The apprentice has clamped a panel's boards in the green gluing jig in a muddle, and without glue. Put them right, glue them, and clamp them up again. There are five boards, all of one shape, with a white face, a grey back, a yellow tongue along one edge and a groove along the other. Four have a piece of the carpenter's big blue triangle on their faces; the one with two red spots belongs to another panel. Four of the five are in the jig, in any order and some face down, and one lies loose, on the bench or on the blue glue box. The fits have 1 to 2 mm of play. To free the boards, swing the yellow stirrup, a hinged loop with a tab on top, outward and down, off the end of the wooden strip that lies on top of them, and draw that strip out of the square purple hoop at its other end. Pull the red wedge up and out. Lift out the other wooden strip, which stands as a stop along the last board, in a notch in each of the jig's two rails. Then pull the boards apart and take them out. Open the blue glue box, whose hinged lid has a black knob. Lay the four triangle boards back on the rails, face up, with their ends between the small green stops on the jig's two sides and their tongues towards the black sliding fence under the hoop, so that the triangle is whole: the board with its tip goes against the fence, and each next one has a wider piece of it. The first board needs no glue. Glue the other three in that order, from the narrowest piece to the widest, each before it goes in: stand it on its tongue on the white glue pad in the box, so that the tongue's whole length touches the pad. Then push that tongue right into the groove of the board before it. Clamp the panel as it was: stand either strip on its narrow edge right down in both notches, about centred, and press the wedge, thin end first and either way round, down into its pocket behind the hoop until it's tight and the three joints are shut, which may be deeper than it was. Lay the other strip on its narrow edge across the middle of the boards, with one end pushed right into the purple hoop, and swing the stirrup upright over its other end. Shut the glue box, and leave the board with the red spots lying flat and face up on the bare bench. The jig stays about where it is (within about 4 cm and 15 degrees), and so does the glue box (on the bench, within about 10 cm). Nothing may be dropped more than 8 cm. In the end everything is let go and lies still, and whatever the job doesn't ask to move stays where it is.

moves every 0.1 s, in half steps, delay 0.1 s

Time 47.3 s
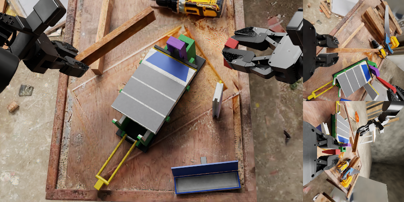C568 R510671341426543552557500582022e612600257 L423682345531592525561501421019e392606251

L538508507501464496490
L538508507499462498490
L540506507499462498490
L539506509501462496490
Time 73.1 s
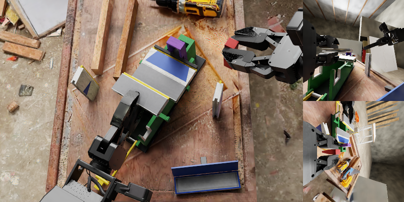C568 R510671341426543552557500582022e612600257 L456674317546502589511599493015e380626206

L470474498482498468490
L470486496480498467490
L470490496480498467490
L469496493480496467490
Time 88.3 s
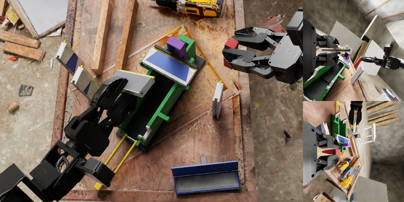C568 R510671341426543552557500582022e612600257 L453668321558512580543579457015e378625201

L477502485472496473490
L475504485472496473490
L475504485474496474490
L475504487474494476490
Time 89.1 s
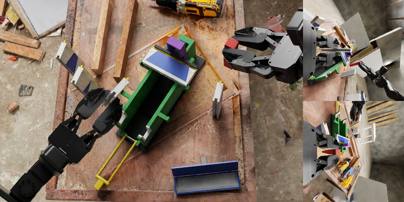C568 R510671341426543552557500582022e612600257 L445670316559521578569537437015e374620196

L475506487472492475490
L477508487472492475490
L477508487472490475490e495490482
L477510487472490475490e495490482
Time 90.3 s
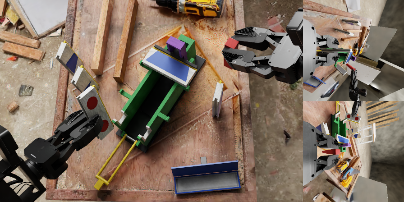C568 R510671341426543552557500582022e612600257 L432678308559537572579455458015e370613191

L477518493473486478490
L479520494471486477490
L479520494471486479490
L480516498473484480490
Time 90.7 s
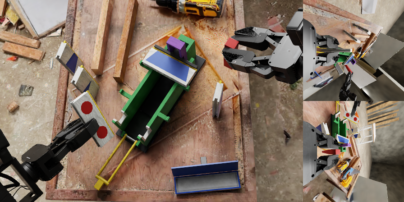C568 R510671341426543552557500582022e612600257 L428682306558542570573436478015e369612191

L478518498475484478490
L480520496475484478490
L482522497473484478490
L484520498473484480490
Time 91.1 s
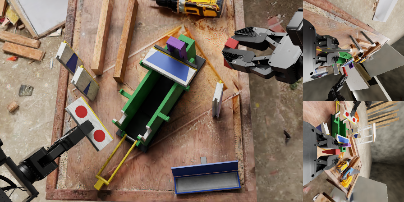C568 R510671341426543552557500582022e612600257 L425687305557546568563422500015e370612191

L484520499473482480490
L484518499473482478490e508518500
L484520498475482478490e510518501
L482522497474480480490
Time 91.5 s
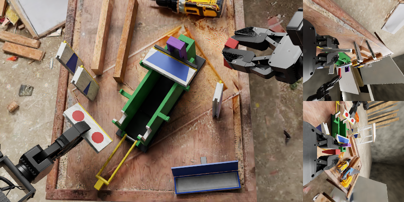C568 R510671341426543552557500582022e612600257 L421691304556551566549416523015e371615192

L485528494473482480490
L490532497483488487490
L496534501493494494490
L501532498
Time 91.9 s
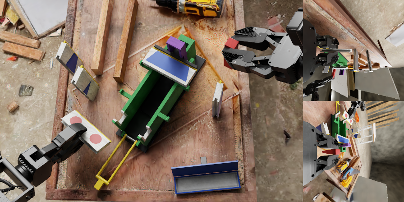C568 R510671341426543552557500582022e612600257 L419697304555554564538416538015e372618193

L500526500497498497490
L500518500
L500514500
L500514500
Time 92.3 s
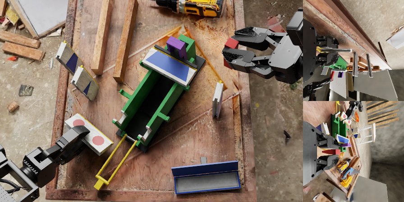C568 R510671341426543552557500582022e612600257 L419702303555554564536416540015e374620195

L500514500498500499490
L500512500
L500512500498500499490
L500508500
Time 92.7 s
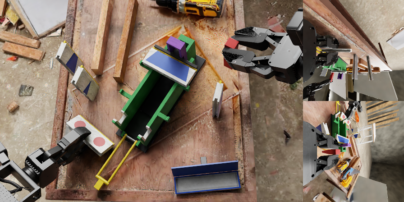C568 R510671341426543552557500582022e612600257 L419705303555555563536416541015e375621195

hold
hold
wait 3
L501502498500500500514
L501502498500500500509
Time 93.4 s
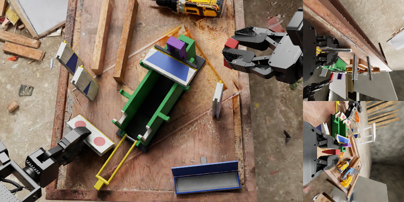C568 R510671341426543552557500582022e612600257 L419705304555554563536416541016e375622196

L501502498498500499508
L499506496
L497506495
L497506495
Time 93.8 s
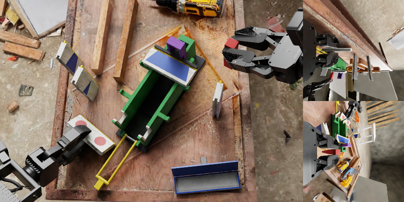C568 R510671341426543552557500582022e612600257 L419704304556554563535416541022e375621196

L497506495
L486504484
L475504470
L469502462
L471500463
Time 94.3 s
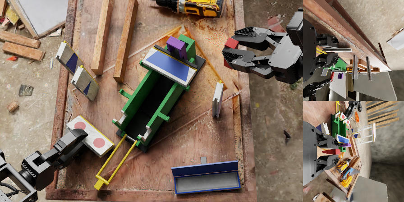C568 R510671341426543552557500582022e612600257 L416704300555554563535416541022e373618194

L484454477
L496408493500500500500
L523384515510498495500
L543394518513496491500
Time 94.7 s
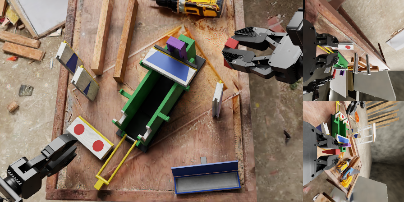C568 R510671341426543552557500582022e612600257 L414690298555553564535415540023e369611189

L574414519516498488500
L584426526521496485500
L582444526519496485500e518538488
L572458525515498485500e525548493
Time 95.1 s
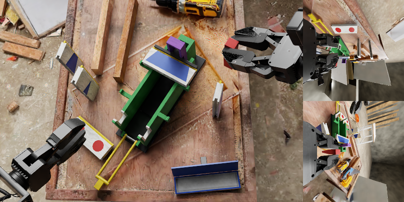C568 R510671341426543552557500582022e612600257 L430676302558540571526408531023e369610186

L562460530514496487500
L538472521510498493500
L541480524510498493500
L550484537513498491500
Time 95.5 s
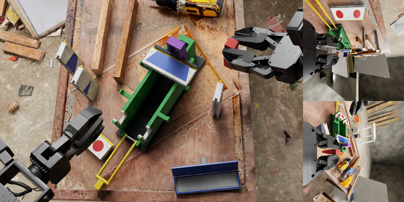C568 R510671341426543552557500582022e612600257 L439672307558531575520405524023e374618187

L565482543516498488500
L537486531510496493500
L537490531509496492500
L544492542513496491500
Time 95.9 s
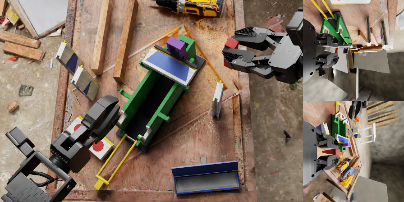C568 R510671341426543552557500582022e612600257 L448670314558522578514403517023e380627190

L559490548514498487500
L534492533509498492500
L534490535510498493500e540536522
L544494544513496491500
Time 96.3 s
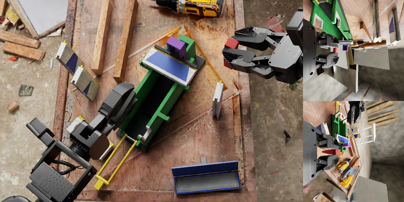C568 R510671341426543552557500582022e612600257 L457670321559513580508401510023e388636195

L559490550514496487500
L534492533510498493500
L524518524508498494500
L522542525508498494500
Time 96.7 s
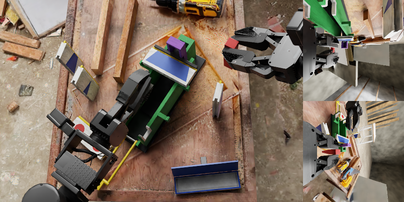C568 R510671341426543552557500582022e612600257 L465671328558503582502400502023e397642201

L529546523505500495500
L513540514
L502534507
L499532502
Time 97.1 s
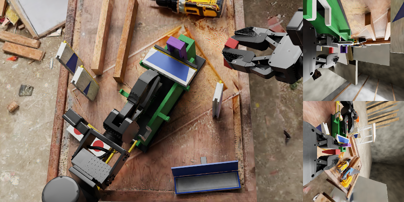C568 R510671341426543552557500582022e612600257 L469681330558501582501400500023e403645206

L501522502
L501516504
L499510504
L499508504e512506501
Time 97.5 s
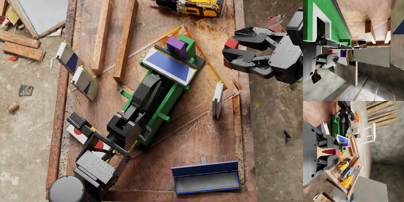C568 R510671341426543552557500582022e612600257 L469685331558501582501400500023e405646207

L499508502e513506499
L497506503
L496508501
L498506501
